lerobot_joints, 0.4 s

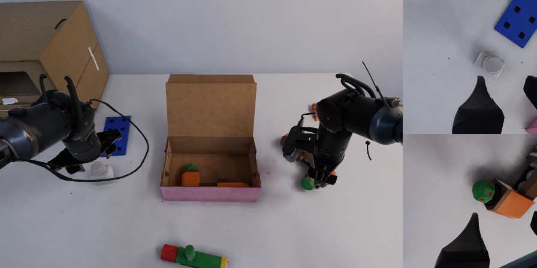R joints 14 96 -67 -12 63 -40, 319 -254 80, 5 -23 -97, 86 -48 16, 65. L joints -16 88 -62 20 56 -60, 333 286 115, 26 22 -94, 61 -79 -1, 52. Camera 10 31 575, 65 1 -76, -1 -100 -1
{"right_j1.pos": 13.7, "right_j2.pos": 95.9, "right_j3.pos": -67.0, "right_j4.pos": -11.6, "right_j5.pos": 62.5, "right_j6.pos": -39.6, "right_grip.pos": 65, "left_j1.pos": -16.0, "left_j2.pos": 88.2, "left_j3.pos": -62.4, "left_j4.pos": 19.8, "left_j5.pos": 55.8, "left_j6.pos": -59.6, "left_grip.pos": 52}

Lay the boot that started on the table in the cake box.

{"right_j1.pos": 10.1, "right_j2.pos": 94.6, "right_j3.pos": -67.4, "right_j4.pos": -5.8, "right_j5.pos": 60.6, "right_j6.pos": -5.5, "right_grip.pos": 66, "left_j1.pos": -16.0, "left_j2.pos": 88.2, "left_j3.pos": -62.4, "left_j4.pos": 19.8, "left_j5.pos": 55.8, "left_j6.pos": -59.6, "left_grip.pos": 52}
